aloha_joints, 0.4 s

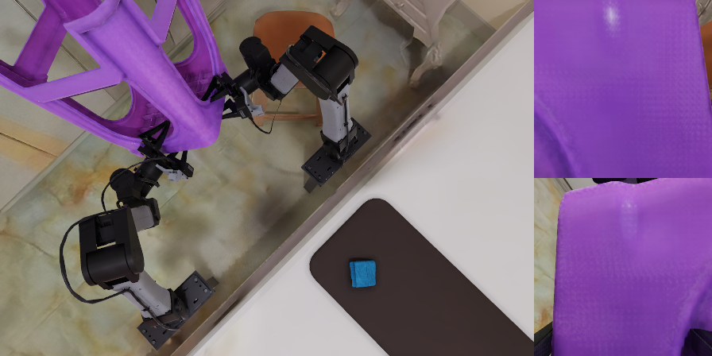R joints 4 108 31 54 -77 -84, 306 -124 788, 14 99 -8, 47 1 88, 65. L joints -29 119 38 76 48 70, 319 -9 789, 23 -97 -5, -39 -4 -92, 97. Camera -46 16 1747, 12 -12 -99, -70 -71 0
[-0.507, 2.068, 0.668, 1.320, 0.830, 1.227, 0.98, 0.068, 1.884, 0.543, 0.951, -1.347, -1.467, 0.66]

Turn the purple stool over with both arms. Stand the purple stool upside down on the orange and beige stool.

[-0.362, 2.069, 0.657, 1.371, 0.850, 1.438, 1.00, 0.043, 1.896, 0.665, 1.174, -1.371, -1.680, 0.30]
